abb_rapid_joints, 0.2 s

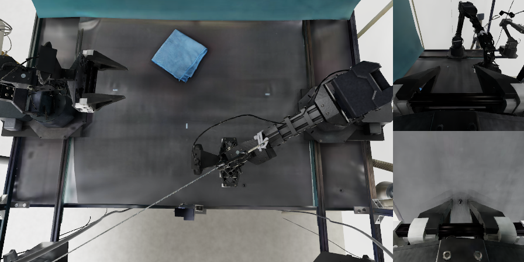R joints 26 21 17 1 52 26, -180 -119 12, 0 -1 -100, 100 0 0, 26. L joints -2 -55 68 -1 -12 0, -4 175 295, -2 -100 -1, -100 2 1, 69. Camera -268 -18 925, 22 1 -98, 1 -100 0
T_ROB_R: MoveAbsJ [26.5,20.7,17.4,0.9,52.1,25.9], vmax, fine, tool0;
T_ROB_R: g_MoveTo 25.6;
T_ROB_L: MoveAbsJ [-1.5,-55.5,68.0,-0.7,-11.8,0.3], vmax, fine, tool0;
T_ROB_L: g_MoveTo 69.1;

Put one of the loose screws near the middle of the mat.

T_ROB_R: MoveAbsJ [26.5,20.9,17.8,0.9,51.5,25.5], vmax, fine, tool0;
T_ROB_R: g_MoveTo 20.9;
